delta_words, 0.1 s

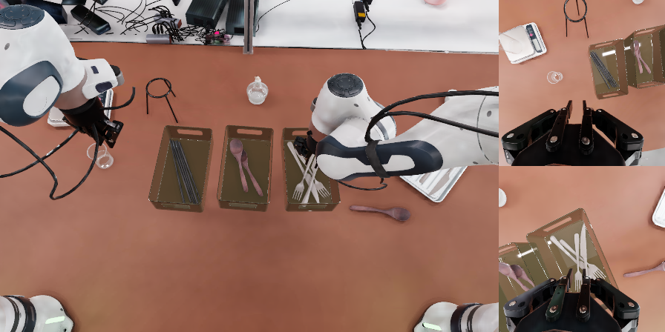R 203 863 447, 1 100 3, 91 0 -41, 25. L -334 697 413, 0 100 0, 97 0 -25, 27. Camera 961, 2 89 45, 100 -2 0

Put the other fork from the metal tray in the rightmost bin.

R right 36 up 18 near 6 tipnear 1 cw 1 close 1 L right 0 open 1
